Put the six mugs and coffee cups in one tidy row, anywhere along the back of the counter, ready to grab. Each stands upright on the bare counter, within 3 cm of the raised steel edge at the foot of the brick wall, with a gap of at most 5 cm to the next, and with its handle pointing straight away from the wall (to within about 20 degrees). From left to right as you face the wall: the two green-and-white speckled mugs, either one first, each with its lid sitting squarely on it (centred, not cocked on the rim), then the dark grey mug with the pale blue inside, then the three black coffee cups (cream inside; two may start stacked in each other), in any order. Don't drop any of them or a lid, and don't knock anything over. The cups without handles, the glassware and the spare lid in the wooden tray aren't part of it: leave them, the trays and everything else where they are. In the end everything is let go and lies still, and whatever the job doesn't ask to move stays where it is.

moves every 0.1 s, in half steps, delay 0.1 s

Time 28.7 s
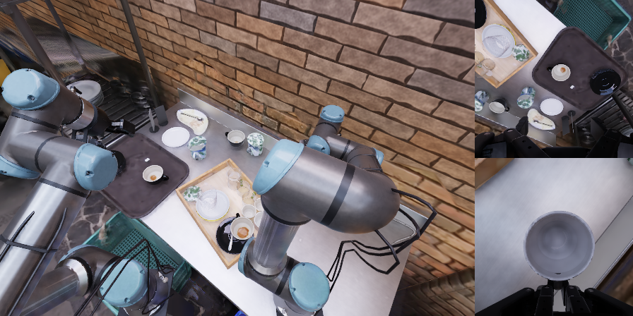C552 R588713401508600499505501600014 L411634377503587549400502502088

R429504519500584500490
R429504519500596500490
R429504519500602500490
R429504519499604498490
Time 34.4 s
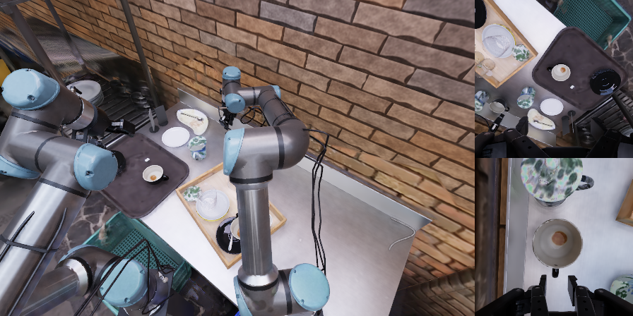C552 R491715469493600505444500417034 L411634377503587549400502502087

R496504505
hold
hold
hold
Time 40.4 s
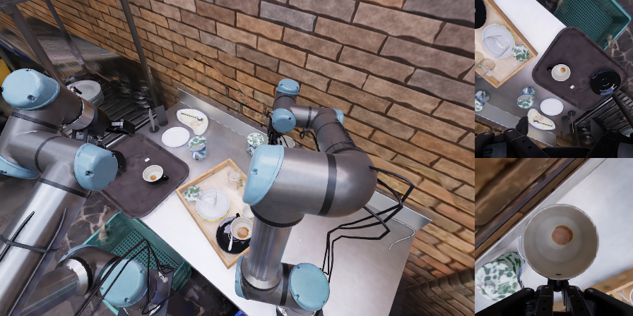C552 R545703416491600497526500403014 L411634377503587549400502502087

R651548348501440502490
R651548348501438502490
R651548348500438500490
R652550350502438499490
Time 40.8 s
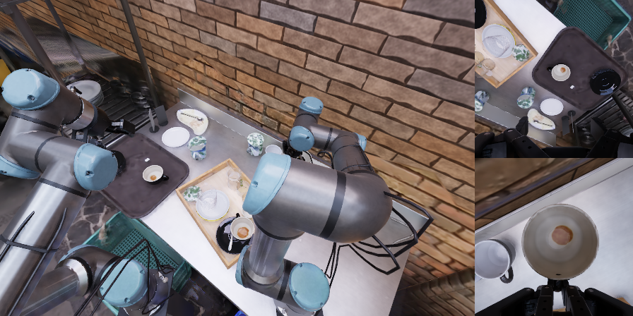C552 R563709398492600495549500413014 L411634377503587549400502502087

R652552350502438499490
R649556359500442500490
R645560368500444500490
R631562390500454500490
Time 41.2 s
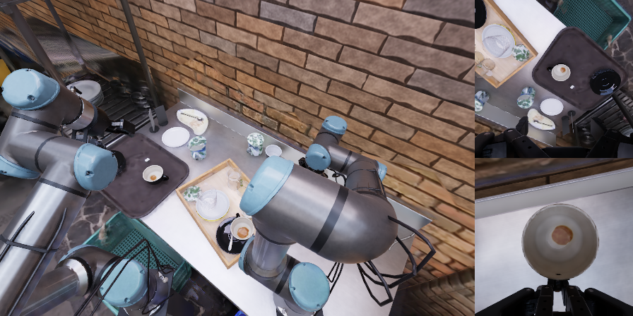C552 R582715380493600494570500428014 L411634377503587549400502502087

R617562409500464500490
R598560434500476500490
R584560453500486500490
R566556470500492500490
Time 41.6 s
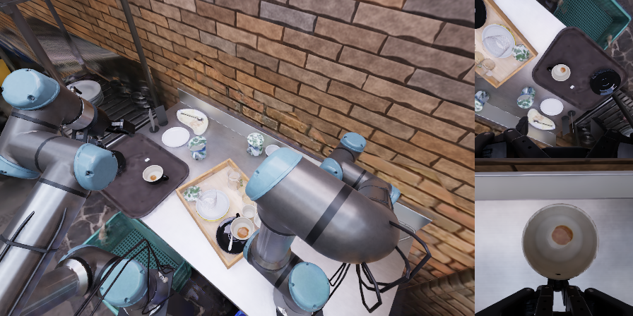C552 R595723370494600493579500439014 L411634377503587549400502502087

R554552483
R540544495
R532540500
R523534506
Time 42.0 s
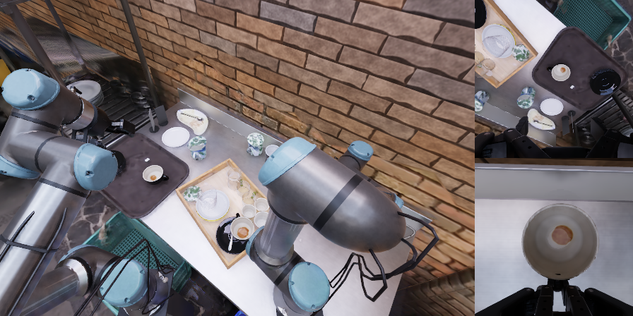C552 R602729369495600493580500440014 L411634377503587549400502502087

R517528508
R512520507
R508512504
R505506504500500500520
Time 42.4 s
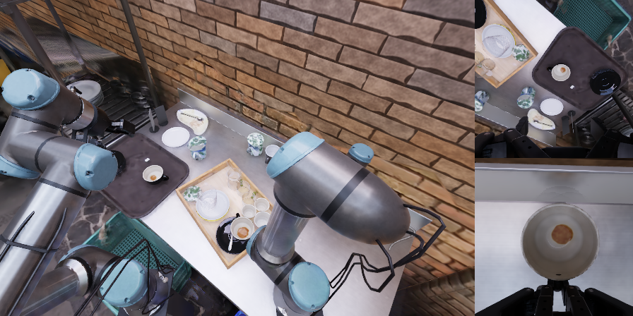C552 R603732369495600493580500440014 L411634377503587549400502502087

R504500502500500500520
R503498501500500500520
R503498501500500500520
R501498502500500500512
